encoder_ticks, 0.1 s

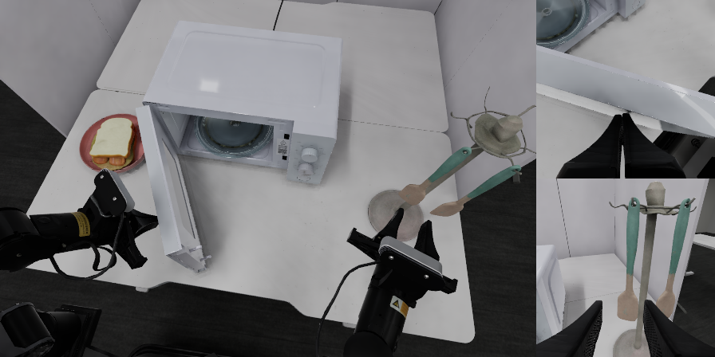R joints 35 46 -21 81 -57 -68, 277 -340 314, 93 -34 -12, -34 -94 1, 39. L joints -37 66 -47 -9 42 13, 227 119 237, 41 -41 -81, -68 -73 2, 0. Camera 98 -129 783, 42 7 -90, 16 -99 0
2451,2575,1808,2974,1399,1270,39,1626,2795,1511,1951,2527,2194,0

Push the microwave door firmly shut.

2451,2575,1808,2974,1399,1270,40,1581,2848,1480,2004,2479,2115,0
